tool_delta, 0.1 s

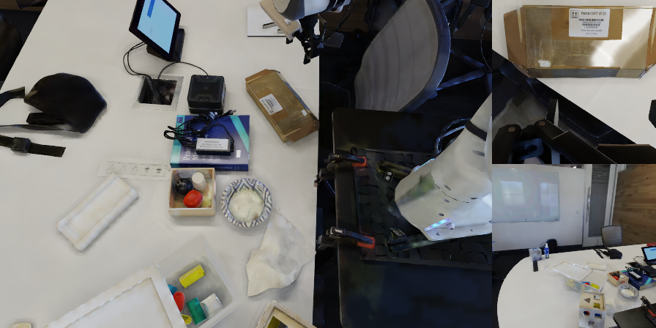R 151 672 708, 0 100 0, -49 0 87, 87. Camera 914, 0 89 46, 100 0 0

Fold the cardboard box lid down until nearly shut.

done
